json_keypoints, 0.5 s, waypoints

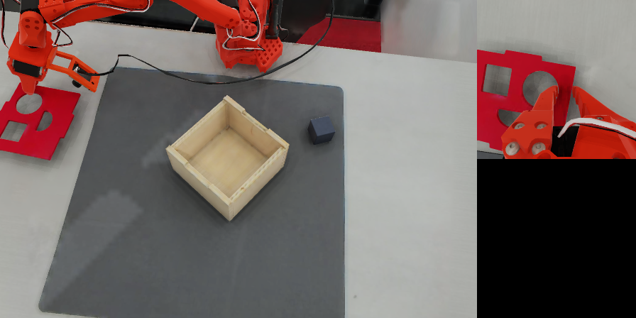R 119 -319 39, 15 -40 -91, -99 -10 -11, 14. Camera 422 40 533, -42 -6 -91, -13 99 0
{"arm": {"points": [101.7, -271.5, 147.9, 136.0, -317.3, 41.1, 102.6, -320.9, 37.2]}}

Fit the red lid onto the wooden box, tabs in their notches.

{"arm": {"points": [141.2, -140.9, 205.3, 183.3, -175.0, 97.8, 166.0, -184.8, 96.0]}}
